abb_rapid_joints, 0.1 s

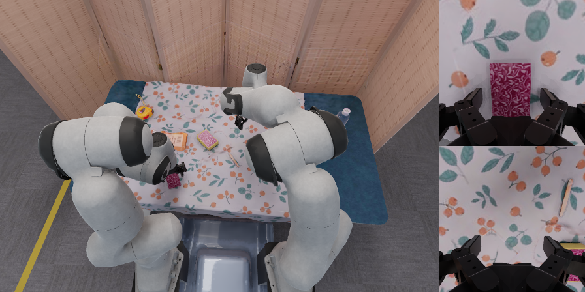R joints 48 23 -34 -119 18 136 96, 565 -95 136, 0 0 -100, -67 74 0, 85. L joints 16 10 -12 -165 20 175 -81, 334 242 18, 0 0 -100, 35 -94 0, 78. Camera -136 12 1105, 51 2 -86, 3 -100 0
T_ROB_R: MoveAbsJ [48.0,22.6,-33.6,-118.6,18.0,136.3,96.1], vmax, fine, tool0;
T_ROB_R: g_MoveTo 85.0;
T_ROB_L: MoveAbsJ [16.3,9.8,-11.9,-165.4,20.3,174.6,-80.9], vmax, fine, tool0;
T_ROB_L: g_MoveTo 77.8;

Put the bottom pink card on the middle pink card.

T_ROB_R: g_MoveTo 84.8;
T_ROB_L: MoveAbsJ [15.9,10.5,-11.3,-164.8,20.6,174.5,-81.1], vmax, fine, tool0;
T_ROB_L: g_MoveTo 77.7;
